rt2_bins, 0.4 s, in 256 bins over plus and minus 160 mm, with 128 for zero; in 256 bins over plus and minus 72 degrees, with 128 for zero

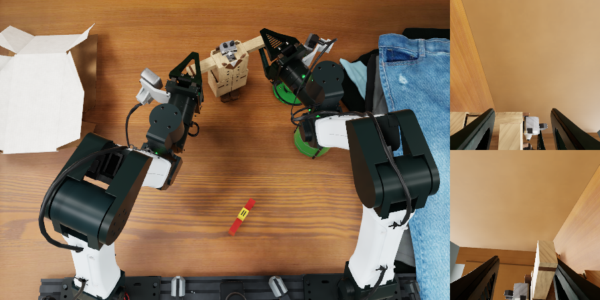R 518 -72 168, 80 60 3, 4 0 -100, 48. L 462 76 160, 97 -26 3, -3 1 100, 50. Camera 29 35 866, 32 -3 -95, -1 -100 2

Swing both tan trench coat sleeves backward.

0 125 127 121 127 131 129 117 124 129 122 129 131 128 116
